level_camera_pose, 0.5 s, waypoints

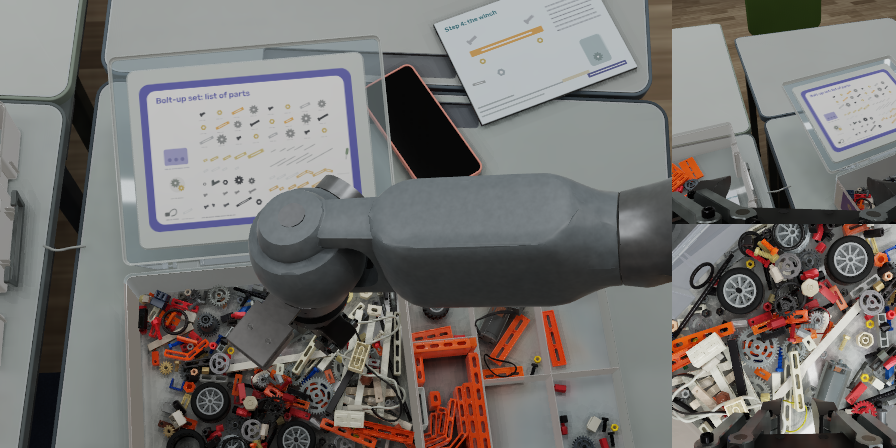R -25 1145 263, -1 100 -1, -77 0 64, 23. L -366 900 167, 27 57 77, 94 1 -33, 101. Camera 1223, 0 95 32, 100 0 0
R494786316499600499423500564023 L409725292527557577594501467101

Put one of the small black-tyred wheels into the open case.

R507778320493600498452498587041
